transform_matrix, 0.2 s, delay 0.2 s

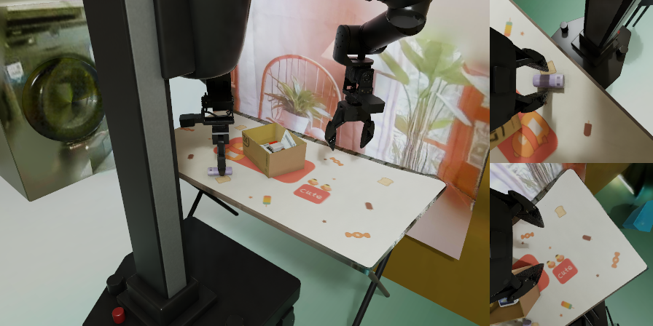R 347 -295 126, 0 0 -100, -79 62 0, 92. L 134 54 17, 0 0 -100, 71 70 0, 51. Camera -644 -723 672, 66 57 -50, 65 -76 0
right matrix: -0.618 -0.786 0.000 0.347 -0.786 0.618 0.004 -0.295 -0.003 0.002 -1.000 0.126; gripper: 0.092
left matrix: -0.699 0.715 -0.002 0.134 0.715 0.699 0.002 0.054 0.003 0.000 -1.000 0.017; gripper: 0.051

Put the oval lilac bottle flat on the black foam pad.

right matrix: -0.619 -0.785 0.000 0.347 -0.785 0.619 0.003 -0.294 -0.003 0.002 -1.000 0.126
left matrix: -0.692 0.722 -0.002 0.133 0.722 0.692 0.001 0.054 0.003 -0.001 -1.000 0.027; gripper: 0.027
